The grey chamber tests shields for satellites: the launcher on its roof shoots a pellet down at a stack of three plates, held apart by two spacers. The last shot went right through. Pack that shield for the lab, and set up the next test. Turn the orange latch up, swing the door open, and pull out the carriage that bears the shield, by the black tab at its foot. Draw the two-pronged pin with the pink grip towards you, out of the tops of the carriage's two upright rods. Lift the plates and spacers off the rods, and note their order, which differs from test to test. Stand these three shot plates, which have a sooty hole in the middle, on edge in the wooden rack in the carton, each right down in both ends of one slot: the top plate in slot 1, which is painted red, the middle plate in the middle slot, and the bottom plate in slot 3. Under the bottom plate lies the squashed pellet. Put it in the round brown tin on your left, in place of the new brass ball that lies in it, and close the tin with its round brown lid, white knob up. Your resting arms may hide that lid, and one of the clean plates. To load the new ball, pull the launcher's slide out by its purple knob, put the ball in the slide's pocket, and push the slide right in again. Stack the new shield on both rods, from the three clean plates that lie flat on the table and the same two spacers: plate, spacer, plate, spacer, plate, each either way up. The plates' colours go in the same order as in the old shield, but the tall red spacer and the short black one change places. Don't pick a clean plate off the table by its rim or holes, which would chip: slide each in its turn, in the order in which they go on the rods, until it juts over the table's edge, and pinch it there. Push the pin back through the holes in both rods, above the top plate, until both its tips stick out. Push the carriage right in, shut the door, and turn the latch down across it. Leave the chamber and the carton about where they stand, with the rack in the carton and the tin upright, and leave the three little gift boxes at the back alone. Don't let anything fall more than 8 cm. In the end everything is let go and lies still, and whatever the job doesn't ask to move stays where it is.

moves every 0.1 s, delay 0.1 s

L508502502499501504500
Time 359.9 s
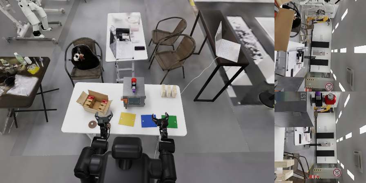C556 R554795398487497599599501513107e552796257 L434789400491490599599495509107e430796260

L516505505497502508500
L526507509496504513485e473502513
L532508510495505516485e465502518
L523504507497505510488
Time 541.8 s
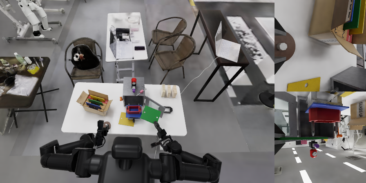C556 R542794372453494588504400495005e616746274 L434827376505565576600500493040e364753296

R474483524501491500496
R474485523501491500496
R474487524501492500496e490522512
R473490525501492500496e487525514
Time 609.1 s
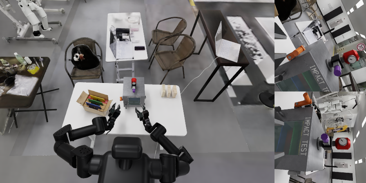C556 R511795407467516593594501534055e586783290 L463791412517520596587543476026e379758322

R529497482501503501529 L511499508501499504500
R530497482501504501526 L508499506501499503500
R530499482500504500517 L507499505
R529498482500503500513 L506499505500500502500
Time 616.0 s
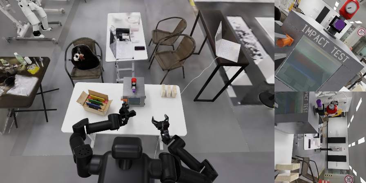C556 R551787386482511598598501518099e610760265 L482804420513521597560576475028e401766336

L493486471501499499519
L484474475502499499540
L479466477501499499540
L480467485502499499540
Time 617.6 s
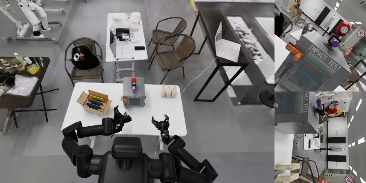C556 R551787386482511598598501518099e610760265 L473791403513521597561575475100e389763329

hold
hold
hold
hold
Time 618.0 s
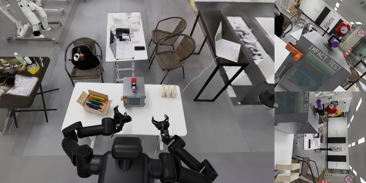C556 R551787386482511598598501518099e610760265 L473791403513521597561575475100e389763329

hold
hold
hold
hold
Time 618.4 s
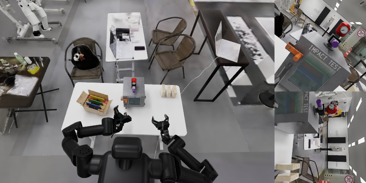C556 R551787386482511598598501518099e610760265 L473791403513521597561575475100e389763329

hold
hold
hold
hold
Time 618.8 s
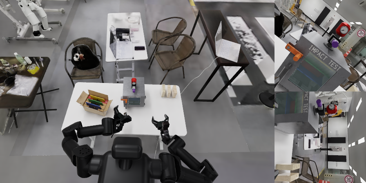C556 R551787386482511598598501518099e610760265 L473790403513521597561575475100e389763329

done
